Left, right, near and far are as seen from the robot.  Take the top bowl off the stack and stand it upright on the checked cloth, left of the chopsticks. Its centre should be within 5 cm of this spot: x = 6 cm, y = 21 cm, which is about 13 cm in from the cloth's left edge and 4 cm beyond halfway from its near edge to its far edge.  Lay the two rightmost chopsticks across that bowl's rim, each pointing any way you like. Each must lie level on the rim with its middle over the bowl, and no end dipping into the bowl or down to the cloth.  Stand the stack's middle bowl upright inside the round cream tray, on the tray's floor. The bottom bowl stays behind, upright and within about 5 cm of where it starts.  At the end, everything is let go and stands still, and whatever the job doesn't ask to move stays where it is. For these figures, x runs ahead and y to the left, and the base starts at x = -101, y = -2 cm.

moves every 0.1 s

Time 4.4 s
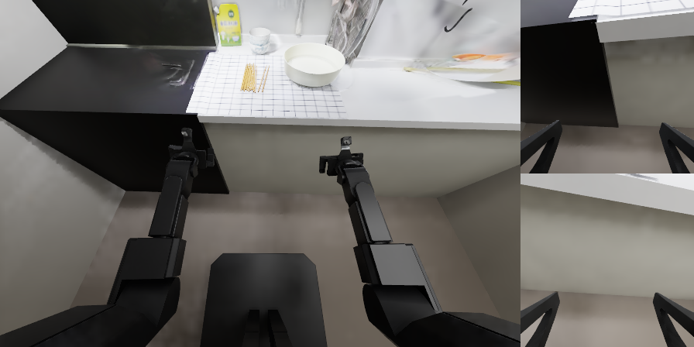C560 R577633349509555583599484500099e584606232 L442627351492552585599512503099e436606233

R502489497 L498490497 B500500497
R505479494500500502500 L497481494500501499500
R509456492503500503500 L493460490502501497500
R516444487503501503500 L484449485501500498500
R519434485504501504500 L481437483502500498500
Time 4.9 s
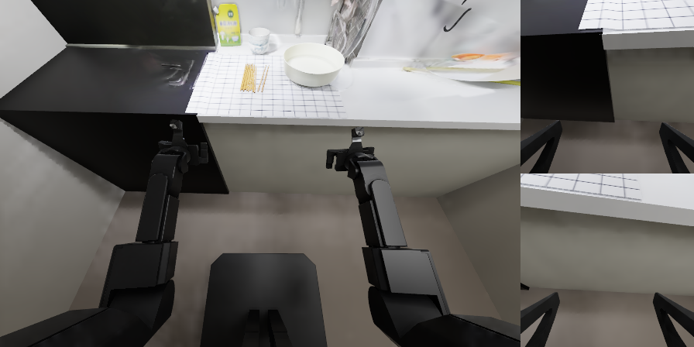C560 R578622346506558581599489501099e586605230 L440618347495555583600507502099e434606231

R518428485504500504500 L483431483503501498500
R518425484504500503500 L483429482504501498500
R518424485505500503500 L482429482504500498500
R515428489506500503500 L484435485504500499500
R515432492506501502500 L487440489505500499500
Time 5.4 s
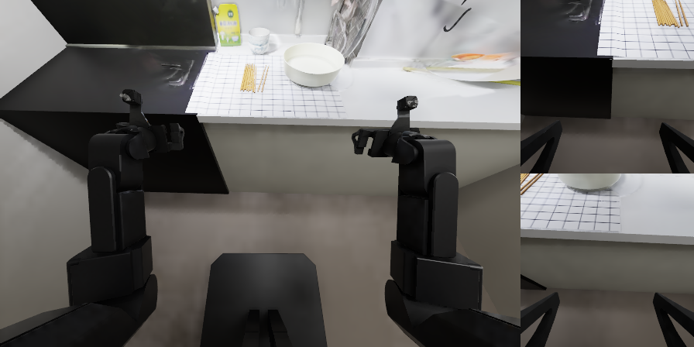C560 R585589337500558581600498501099e594602231 L433587337500557582600500500099e426603231

R511450494505501501500 L490456492504500500500
R509463496505501501500 L492468494503500500500
R505482498 L496482497
R505490500 L497489500
R503495500 L499495500
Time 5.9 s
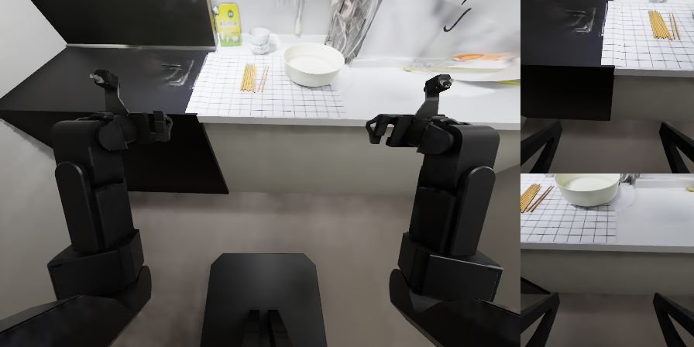C560 R587578336499555583600500501099e597601235 L431578335501555583600499500099e423601234

R503495500 L499496500
R503495500e506497500 L499496500
R503495500e506497500 L499495500
R501497500 L499496500
L499497500
L499498500
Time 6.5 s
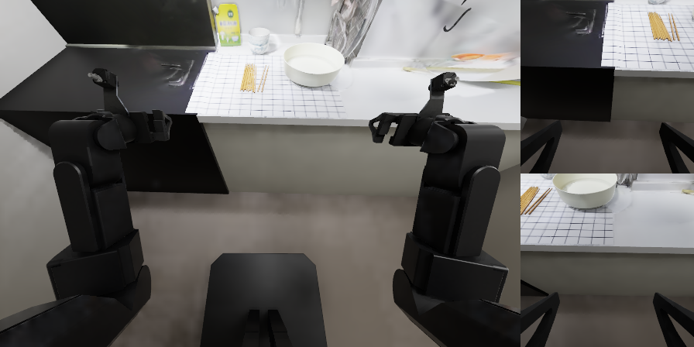C560 R588577336500555584600500500099e598600235 L431577335501555584600499500099e423601234

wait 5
B505501500
B510501500
B515501500
B519502499
B520502499
B520502499
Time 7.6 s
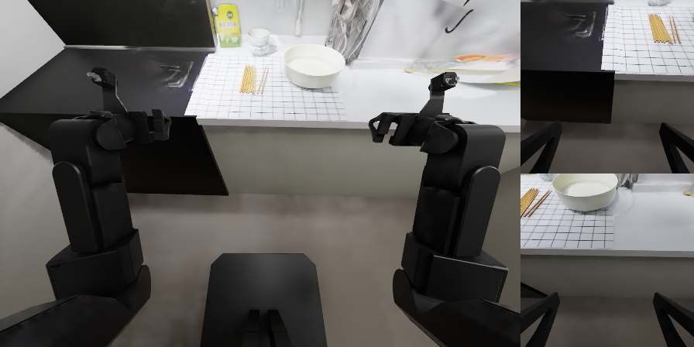C560 R587577336501554584600500498099e596600235 L430577338502554584600499499099e420601237

B520502499
B520503499
B520503500
B520503500
B521503499
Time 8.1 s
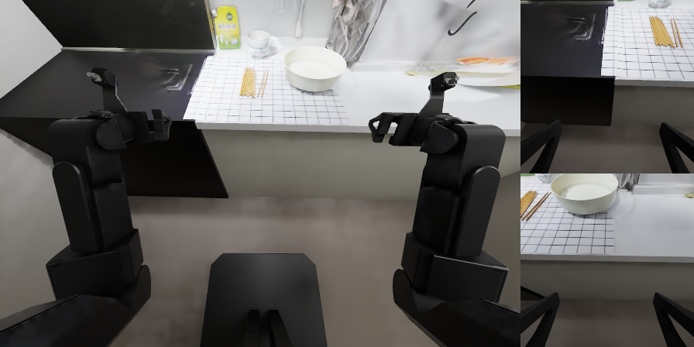C560 R584576333501554584600500498099e592600232 L426576335502554584600499499099e417601235

B521503499
B520503499
B520503500
B520503499
B520503499
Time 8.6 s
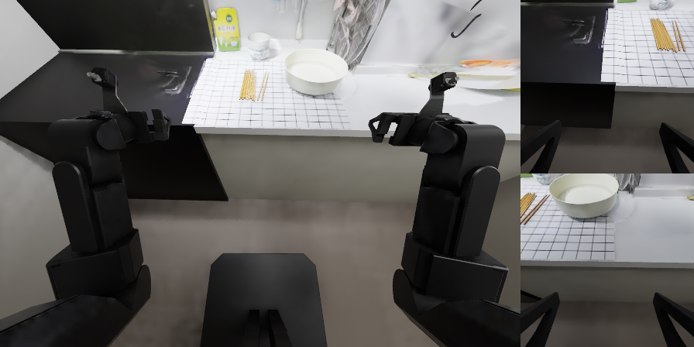C559 R586578337500554584600500500099e596602236 L428578337500554584600499500099e421603236

B520503500
B520503499
B520503499
B520503499
B520503499
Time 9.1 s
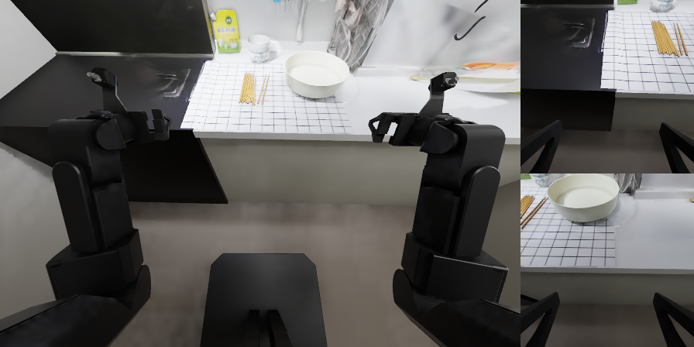C559 R586575335501554584600500499099e594599233 L428575336502554584600499499099e419600236

B520503499
B520503500
B520503500
B520503499
B520503499
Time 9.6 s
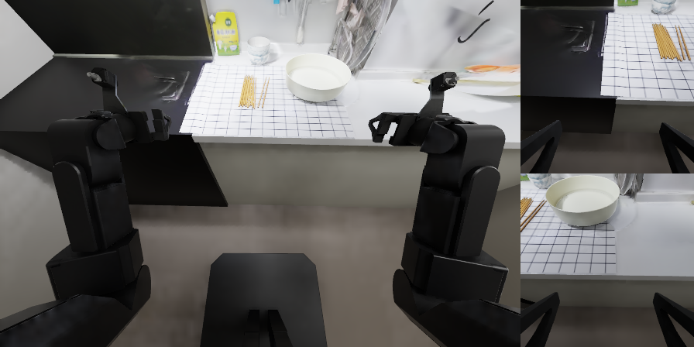C559 R583574339502554584600500498099e591598238 L426574341502554584600499498099e416599241

B520503499
B520502499
B520502499
B520502499
B521503500
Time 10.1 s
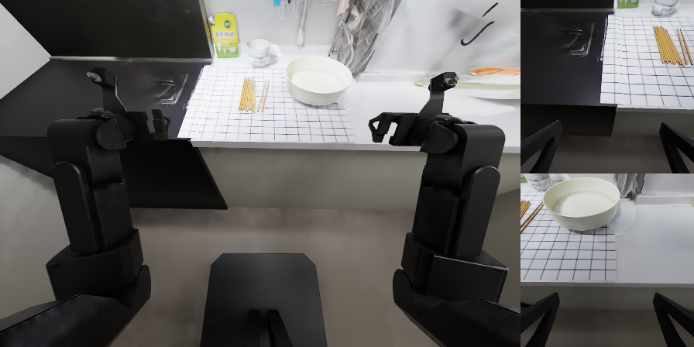C560 R584577335500554584600500500099e594600234 L427577335500554584600499500099e419601234

B521503500
B521503499
B520503499
B520503499
B520503499
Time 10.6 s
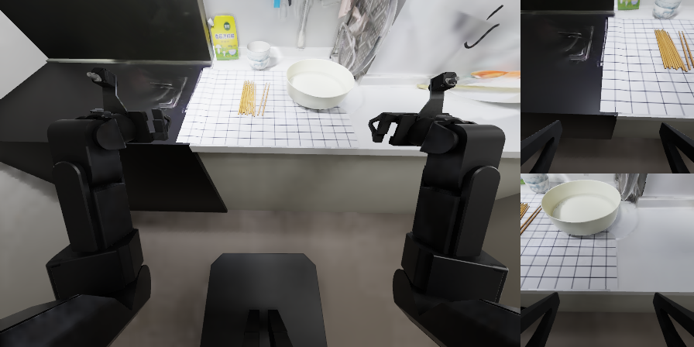C560 R587577335501554584600500499099e596600234 L429577336501554584600499499099e420601236

B520503499
B520503499
B520503500
B520503500
B520503499
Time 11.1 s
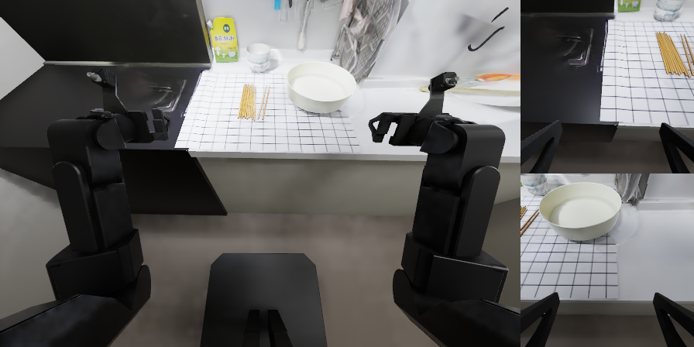C560 R585577335500554584600500500099e595600234 L427577334500554584600499500099e420601233

B520503499
B520503499
B520503499
B520503500
B520503500
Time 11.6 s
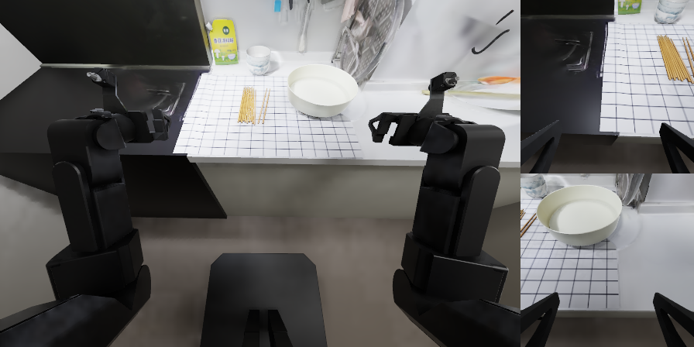C560 R584577334501554584600500499099e594601233 L427577335501554584600499499099e419602234

B520503499
B520503499
B520503499
B520503500
B520503499
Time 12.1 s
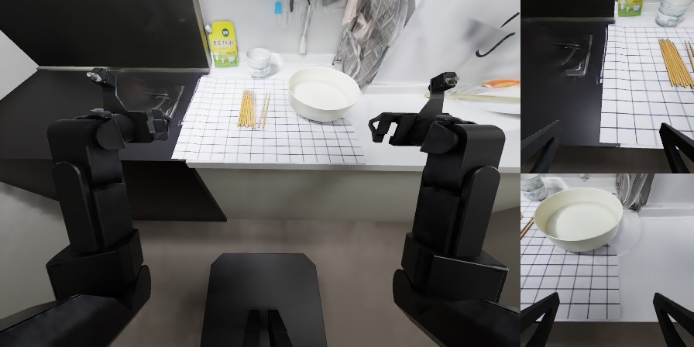C560 R584578335501554584600500499099e593601234 L427578336501554584600499499099e418602235

B520503499
B520503499
B520503499
B520503500
B521503500
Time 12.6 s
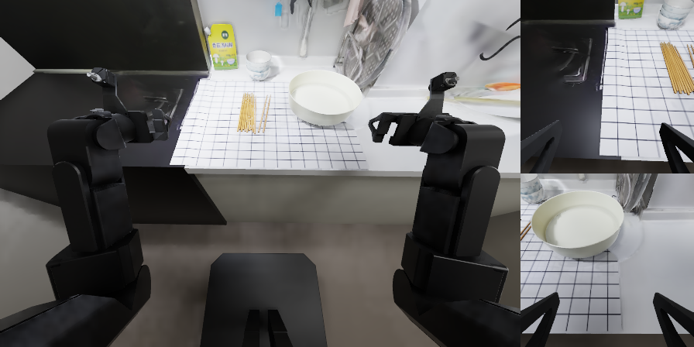C560 R588574333502554584600500498099e596598232 L431574336502554584600499498099e421599235

B521503499
B521503499
B520503499
B520502499
B520502500
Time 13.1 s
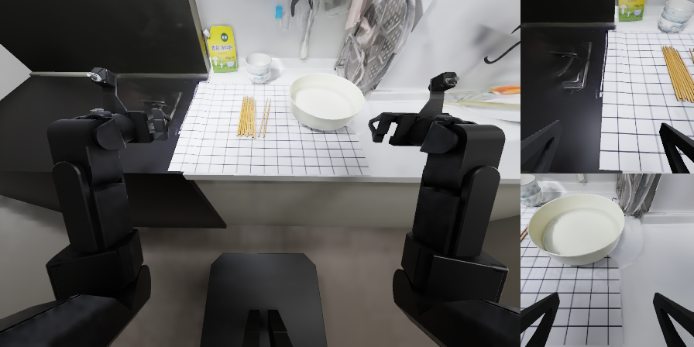C559 R591575334502554584600500498099e599599232 L434575336502554584600499498099e424599235

B520502500
B520503499
B520503499
B520503499
B520503499
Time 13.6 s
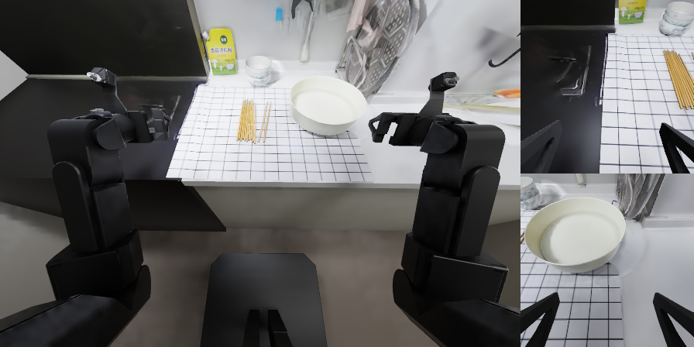C560 R582579330501554584600500499099e591603229 L425579331501554584600499499099e416603230

B520503500
B520503500
B520503499
B520503499
B520503499
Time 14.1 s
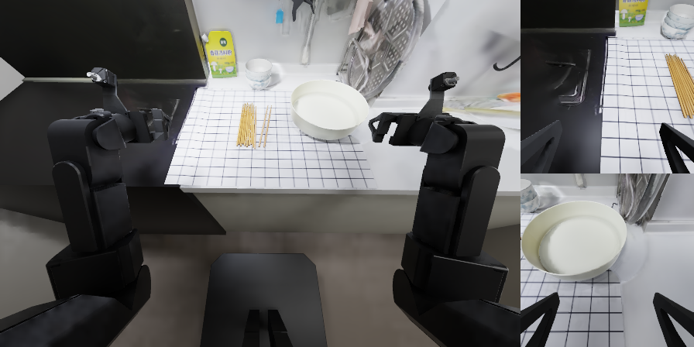C560 R586577336501554584600500499099e595600235 L428577337501554584600499499099e419601237

B520503499
B520503499
B520503500
B520503500
B520503499
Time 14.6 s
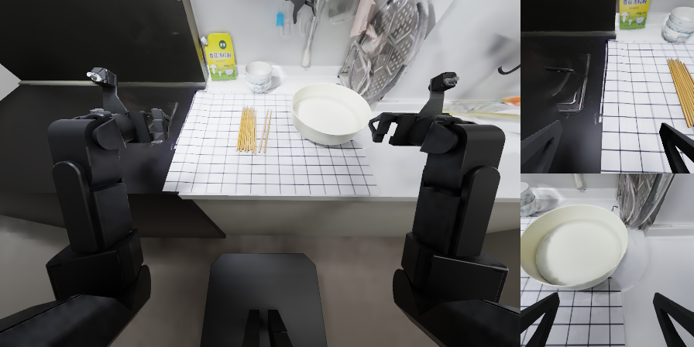C560 R587580332502554584600500498099e595603231 L430580335502554584600499498099e420604234

B520503499
B520503499
B520503499
B520503500
B520503500
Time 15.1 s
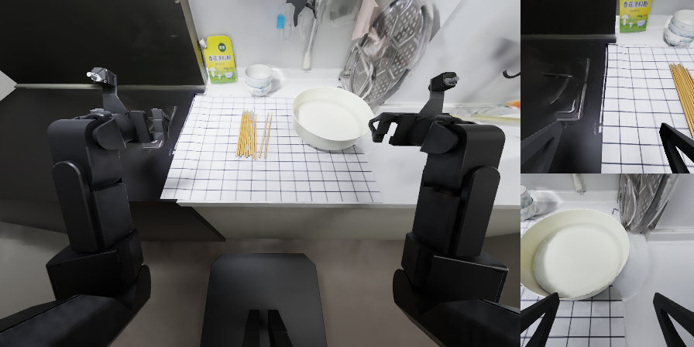C560 R587578337501554584600500499099e596602236 L429578338501554584600499499099e421603237

B520503499
B520503499
B521503499
B521503499
B521503499
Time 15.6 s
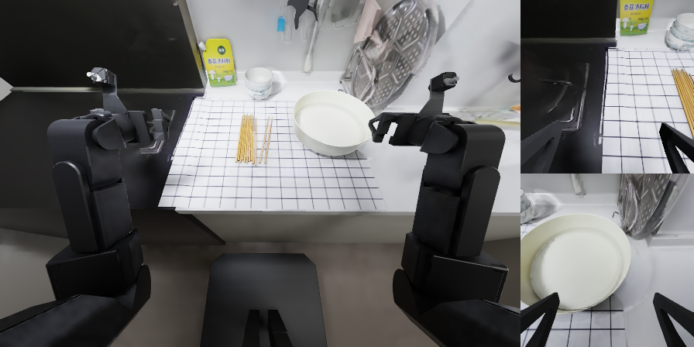C560 R585577334501554584600500499099e595601233 L428577335501554584600499499099e419602234

B520503499
B520503500
B520502500
B520502499
B520503499
